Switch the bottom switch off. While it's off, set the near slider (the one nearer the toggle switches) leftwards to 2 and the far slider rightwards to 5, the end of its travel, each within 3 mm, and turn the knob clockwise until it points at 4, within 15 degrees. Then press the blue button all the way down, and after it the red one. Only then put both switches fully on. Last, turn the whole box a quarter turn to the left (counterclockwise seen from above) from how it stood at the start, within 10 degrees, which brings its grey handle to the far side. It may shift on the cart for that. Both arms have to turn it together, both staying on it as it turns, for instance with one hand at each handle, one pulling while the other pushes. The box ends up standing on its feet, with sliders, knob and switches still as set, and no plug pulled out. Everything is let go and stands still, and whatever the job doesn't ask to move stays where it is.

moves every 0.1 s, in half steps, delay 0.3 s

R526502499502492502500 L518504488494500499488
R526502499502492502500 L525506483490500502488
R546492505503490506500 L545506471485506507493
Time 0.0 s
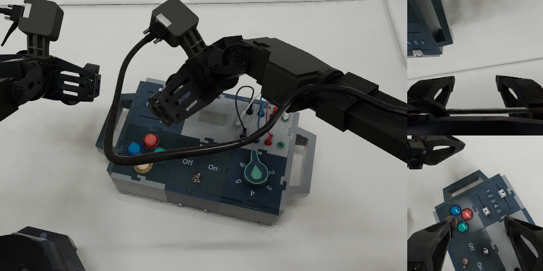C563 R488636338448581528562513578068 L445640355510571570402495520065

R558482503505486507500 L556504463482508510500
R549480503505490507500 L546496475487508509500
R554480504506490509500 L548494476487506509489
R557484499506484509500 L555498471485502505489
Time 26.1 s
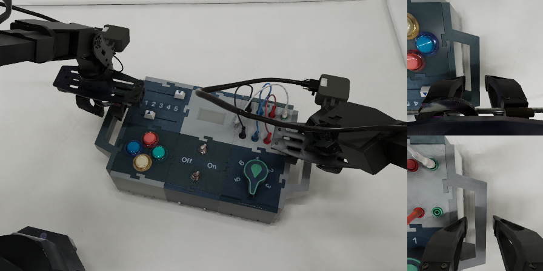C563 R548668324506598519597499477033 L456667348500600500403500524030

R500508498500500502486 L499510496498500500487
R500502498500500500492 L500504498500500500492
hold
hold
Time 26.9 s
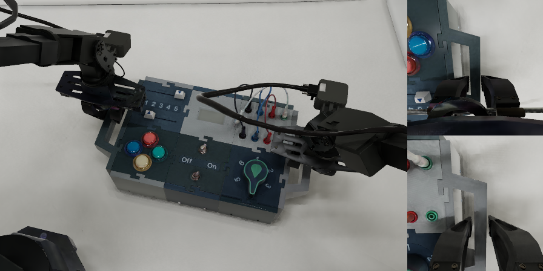C563 R549670324506598519597499477020 L456670347500600500403500524018

R500490500500500500487 L502492498500500500487
R502484500500500500487 L500486500500500500486
R502474502500500500487 L500476498500500500486
R501466504 L500468498
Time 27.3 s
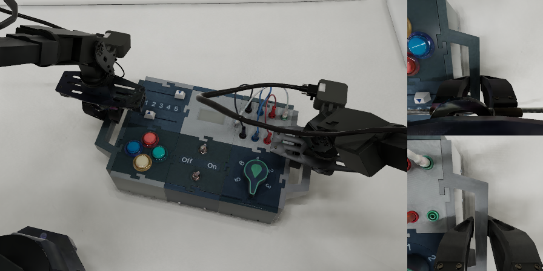C563 R548670324506598519597499477014 L456670347500600500403500525014

R502468508 L501468506
R501470516506498501490 L500472510
R501472518509498502490 L500476512506500499490
R500472520509498502490 L501476514508500498490
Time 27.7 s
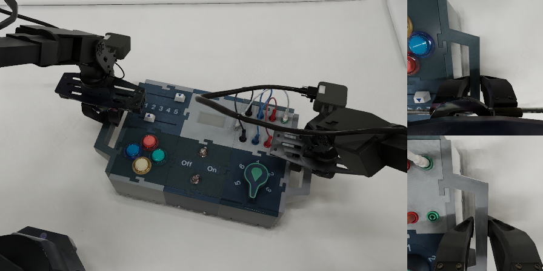C563 R548670322507599516597497476014 L456669345499600497403500524014

R500472520509498502490 L501476514508500498490
R502474520509498502490 L501476514508500498490
R502474520509500502490 L501476514508500498490
R500474518509500502490 L501478514508500498490
R500474518509498502490 L501478514508500498490
R501474518509500502490 L501478514506500499490
R501474518509500502490 L499478515506500499490
R501474518509500502490 L501476514508500498490
R501474518509498502490 L499478515508500498490
R505470526509494502490 L501472504508494498490
R508468531507490503490 L501470494506490499490
R517470544507480503490 L503472473506480499490
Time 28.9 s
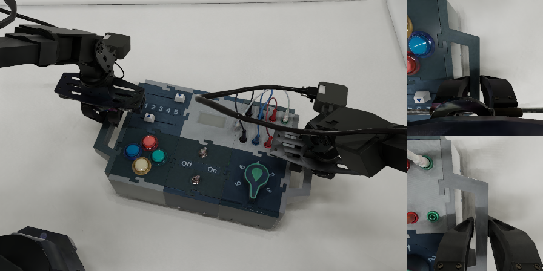C563 R548669322507598516597497477014 L456669345499600497403500524014

R521474555507472503490 L506476456506472499490
R523476567507466503490 L513480442506466499490
R520482571507464503490 L514484436508462500490
R515488556505474503490 L512486455506474501490
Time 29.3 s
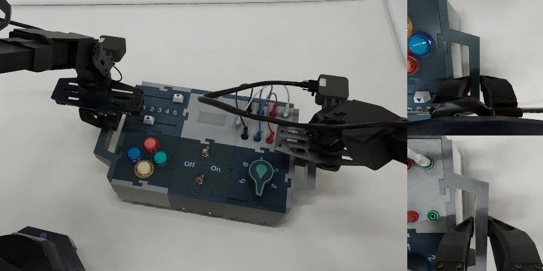C563 R551667326504598517599498488014 L456667339500600496401500513014

R511490555504474501490 L515488452506474499490
R506488564504468501490 L519488443506468499490
R506490554502476502490 L517488454506474499490
R505488556502474502490 L524488455504474499490
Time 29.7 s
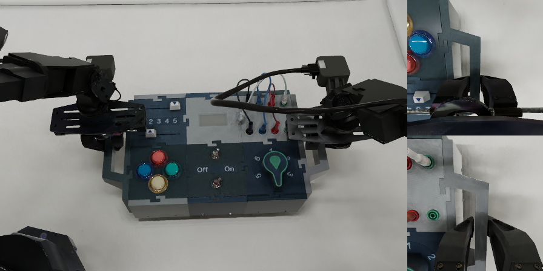C563 R553666334500598518600499509014 L458666328500600497400499492014

R500488561505468503490 L528490444504470501490
R501488555505474503490 L526492454504476499490
R496486554505474503490 L530492453504474499490
R490486561505468503490 L534494446504468499490
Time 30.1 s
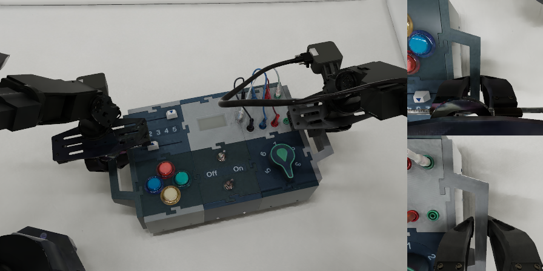C563 R554666342496598517596499528014 L462666317500600498404499472014

R492484554505474503490 L532494455502474500490
R488484553505474503490 L534494455502474500490
R481482559507468503490 L541494447502468500490
R483482550506474501490 L536494456502474500490
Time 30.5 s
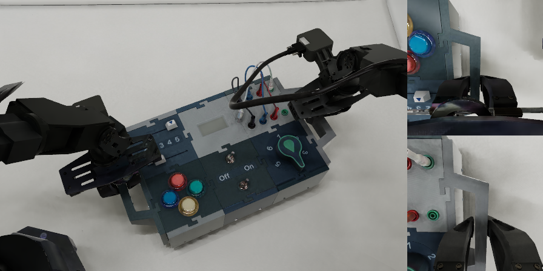C563 R553666349492598515589500545014 L467665308500600499411499455014

R477484549504472501490 L538496456502474500490
R470482557507466503490 L548494452502468500490
R475480548507472503490 L539494460502474500490
R468480547505472503490 L545496461502474500490
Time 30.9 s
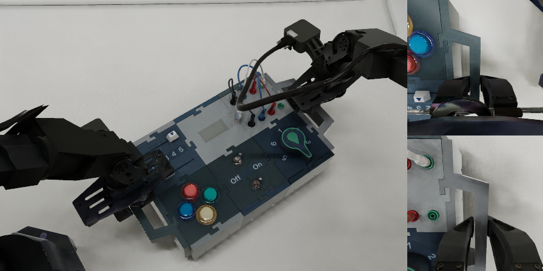C563 R550666356489599513578501562014 L474665298500600499422499438014

R462476554507466503490 L555496459502468500490
R470476545507472503490 L548496466500474498490
R464476544507470505490 L552496465500472500490
R455476550507466505490 L562496463500466500490
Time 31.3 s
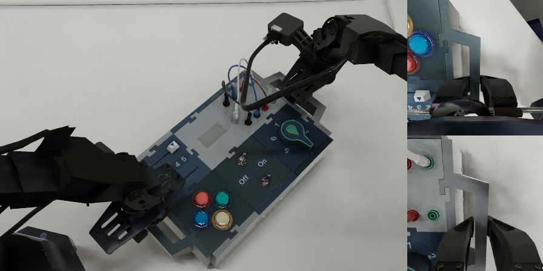C563 R545667362486599510565502576014 L482665290500600500435500424014

R461476540507472505490 L551496470500474500490
R454474537507470505490 L553496471500472500490
R443470542509464504490 L565496469500464500490
R437472541509460504490 L573496467500462500490
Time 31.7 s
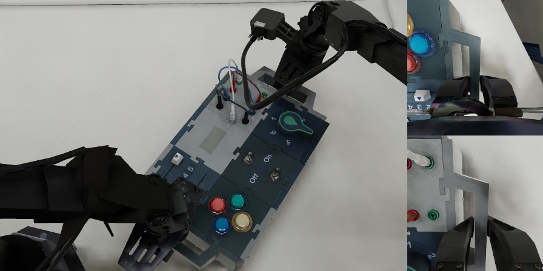C563 R540667366484599506551502586014 L489665285500600500448500415014

R436472537507462505490 L570494472500464500490
R447474531507472505490 L553496481500472500490
R458474525507480505490 L540498486500480498490
R473484519507488505490 L525504491500490498490
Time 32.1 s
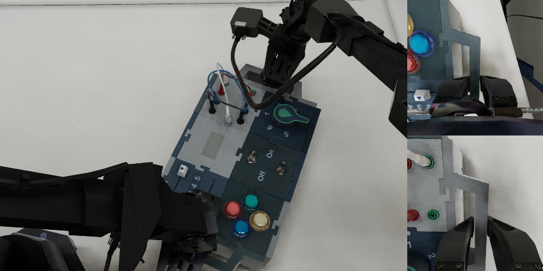C563 R532668370483598503532503595014 L499666281500600500467500405014

R483488516507494505490 L517508493
R487492515507496505490 L513510495
R487492515509498504490 L511510496
R487492515509498504490 L511510496
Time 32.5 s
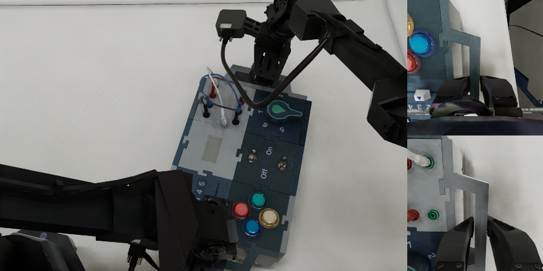C563 R528670371483598501524503597014 L503668279499600500475500403014

R489498514507498505490 L509512496
R490502510505498505490 L505512495
R489508508505500505490 L503514493
R491508508505500505509 L503514493500502502509
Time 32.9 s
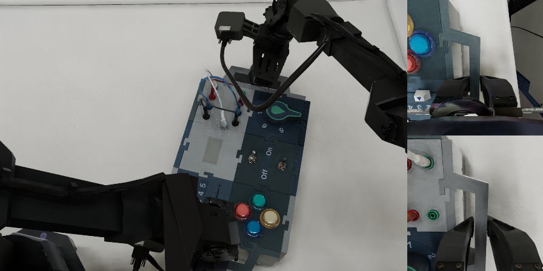C563 R528670372482598502523502597014 L504670280500600500476501403014

R491508508 L500510492
R493506507 L500510492
R495504505 L500504490
R495502505 L498504490
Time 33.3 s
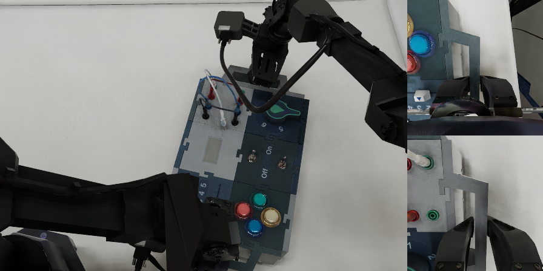C563 R527671373481598504523501597014 L504671280501600501476501403014

R495502505502500502517 L498504492498502502516
R497502505502500502517 L498504492498502502516
R496502501500500502510 L498504492498502502510
R494498501 L498502492
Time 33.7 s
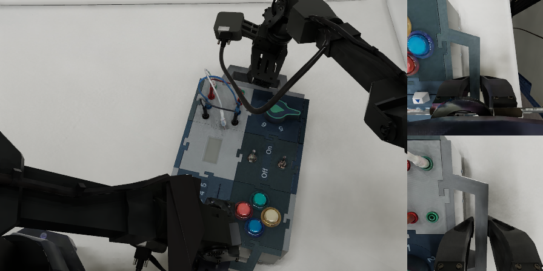C563 R527671373481598504523500597024 L504671280501600501476501403024

R494498501 L498502492
R494500499 L501502494
R492498500 L499502494
R498482500 L499486494
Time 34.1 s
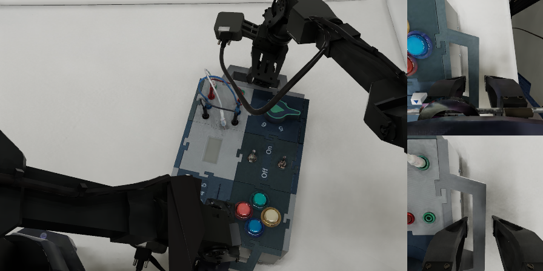C563 R527672373481598505523500597030 L504671280501600500476500403029

R500468500 L499470494
R504444499 L503448493
R504422499 L507434495
R511408502505500503513 L498418500500506498512
R519404502507500505513 L493406507500510498512
R529418502507500505519 L479418527500516500519
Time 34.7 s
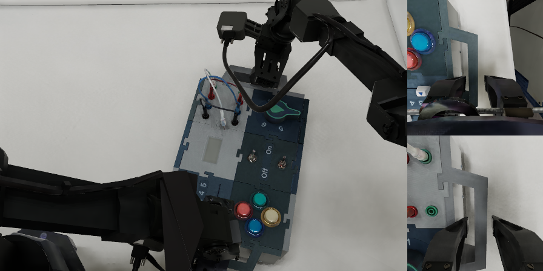C563 R529668372482598502523503597030 L504664280499600500476500403029

R536438497505500503513 L468436545500522500514
R537450491503500504507 L462448556500524500507
R523462493 L473464540500514500500
R523464491503500504513 L467478541500516500512
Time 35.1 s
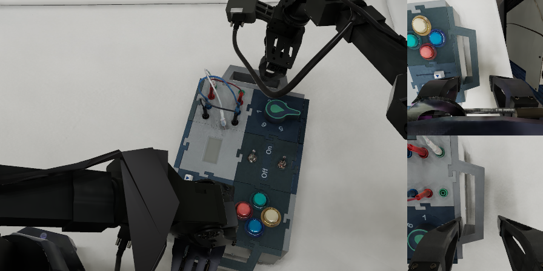C563 R534658372482598503523501597053 L500651283500600500465500406052

R531466490503500504513 L459484549500522500512
R535466491503500504507 L450486557500520500507
R529468494 L458490545498516502500
R522474496 L464494536498514502500
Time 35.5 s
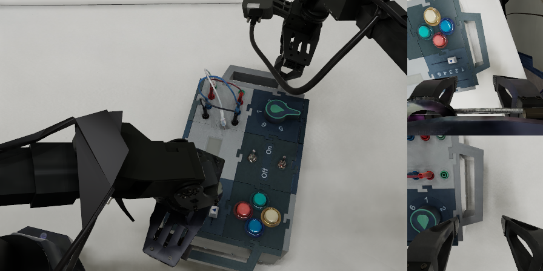C563 R540655370482598503523501597065 L494646292501600501453501412064

R511476496 L467498529498514502500
R505478495 L470498526498512502500
R504478497 L476500521498508502500
R504480497 L481500518500508502500
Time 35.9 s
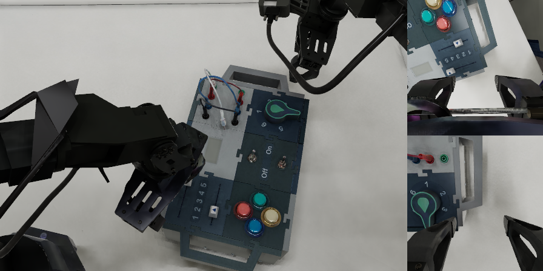C563 R546653369482598503524501597066 L487644300501600501443501418065

R504480499 L484500513500506502500
R500480500 L484500511498506502500
R500478500505500505500 L484500511498506502500
R500482498 L486500511498506502500
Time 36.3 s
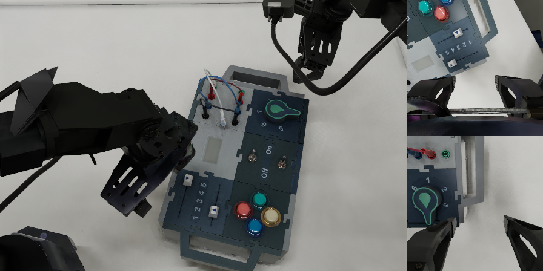C563 R547652368482598503523501597066 L484644303501600501439501421065

R500480500 L486500511
R498482500 L491500506
R496482503 L494500503
R496480503
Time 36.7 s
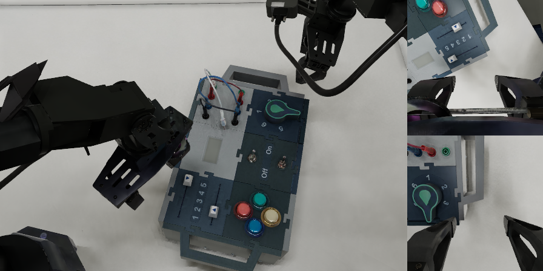C563 R548652368482598503524501597066 L482644306500600501436501423065

R496482501
R494482501
R494480501
R494480501
R494482501
R496484501
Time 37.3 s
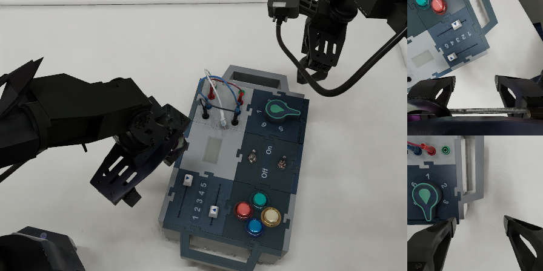C563 R548652368482598503524501597066 L481644306500600500436500423065

R496486501
R496492501
R498494500
R498494502
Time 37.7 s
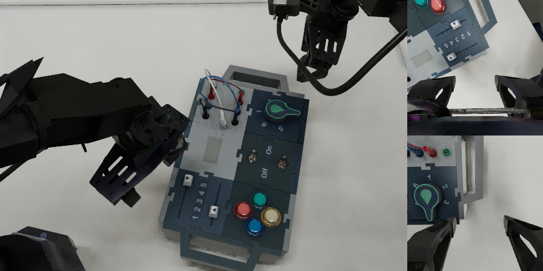C563 R548650368480598504523500597066 L481644306500600500436500423065

R498494500
R498496500
R498494502
R498494502
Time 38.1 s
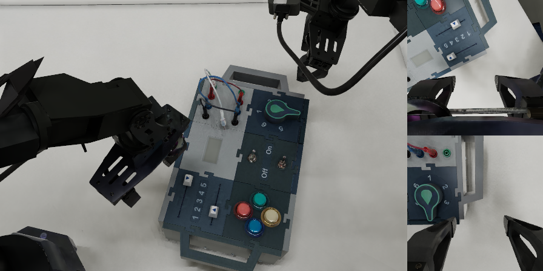C563 R548650368480598504523500597066 L481644306500600500436500423065

R498494502
R498496500
R498494502
R498494502
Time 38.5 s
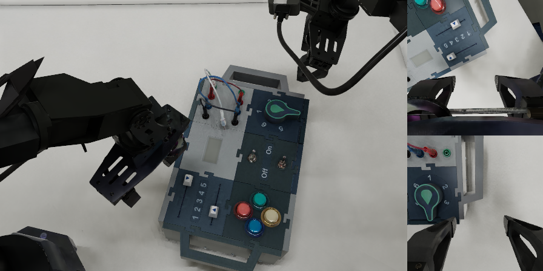C563 R548650368480598504524500597066 L481644306500600500436500423065

R498494502
R498494502
R498494500
R500496500
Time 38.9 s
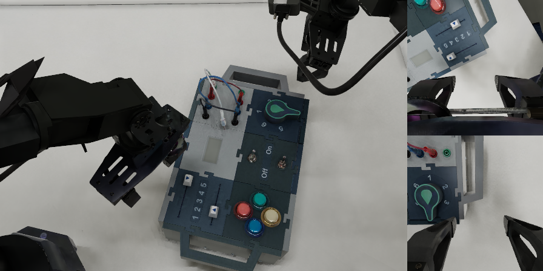C563 R548650368480598504524500597066 L481644306500600500436500423065

R498496502
hold
R498496500
R498496500
done
